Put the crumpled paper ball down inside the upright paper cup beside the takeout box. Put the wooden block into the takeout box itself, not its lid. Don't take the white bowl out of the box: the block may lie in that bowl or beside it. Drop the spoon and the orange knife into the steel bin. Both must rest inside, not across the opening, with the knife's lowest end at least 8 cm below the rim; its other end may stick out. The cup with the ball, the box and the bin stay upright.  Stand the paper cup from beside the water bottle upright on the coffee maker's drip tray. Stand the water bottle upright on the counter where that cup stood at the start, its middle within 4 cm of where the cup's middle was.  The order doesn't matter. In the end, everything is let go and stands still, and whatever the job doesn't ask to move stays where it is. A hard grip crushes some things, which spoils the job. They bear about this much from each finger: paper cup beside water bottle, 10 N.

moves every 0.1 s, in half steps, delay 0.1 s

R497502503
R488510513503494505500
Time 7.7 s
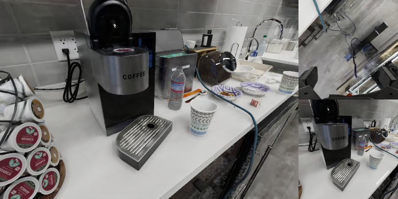C528 R632510338500600496599500484085

R474522529504488508500
R456538547508478515500
R436554563510470520500
R417570576513460525500
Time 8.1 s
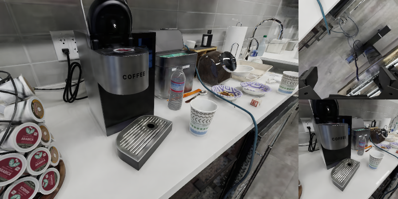C528 R629511342497600498599503489085

R399584587517452531500
R382594593523444534500
R370604593526436538500
R360608590532430539500
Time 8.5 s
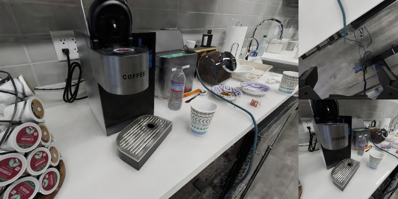C528 R618520352484599504599515508085

R353612579535426541500
R348612567539422542500
R348610550543420543500
R349606532547418544500
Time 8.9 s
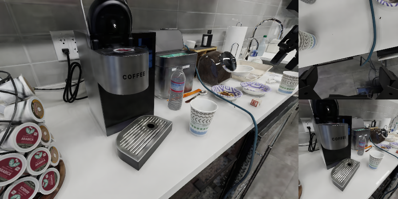C528 R600533363466593510588528540085

R353600512551418544500
R362592492554420542500
R372582474554422540500
R384572457555426538500
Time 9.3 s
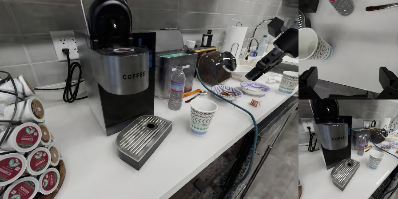C528 R583544366445583514563530572085

R398562444554430536500
R411554436552434533500
R423544431549442530500
R436536429544448527500
